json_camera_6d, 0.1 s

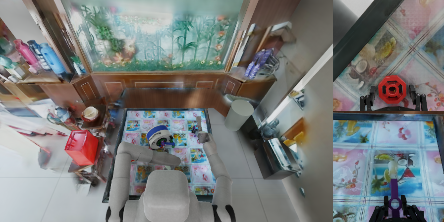R 264 176 1399, -4 -10 99, 100 -3 3, 24. L -14 524 1150, -19 74 64, -69 -56 45, 67. Camera 1237, 1 -64 -77
{"right": {"position": [0.264, 0.176, 1.399], "rotation": [-0.030, -0.995, -0.099, 0.999, -0.033, 0.034], "gripper": 0.024}, "left": {"position": [-0.014, 0.524, 1.150], "rotation": [-0.696, 0.360, -0.621, -0.693, -0.563, 0.450], "gripper": 0.067}}

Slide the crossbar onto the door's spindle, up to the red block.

{"right": {"position": [0.263, 0.175, 1.398], "rotation": [-0.028, -0.995, -0.097, 0.999, -0.032, 0.036], "gripper": 0.000}, "left": {"position": [-0.014, 0.524, 1.150], "rotation": [-0.697, 0.360, -0.621, -0.693, -0.563, 0.451], "gripper": 0.068}}
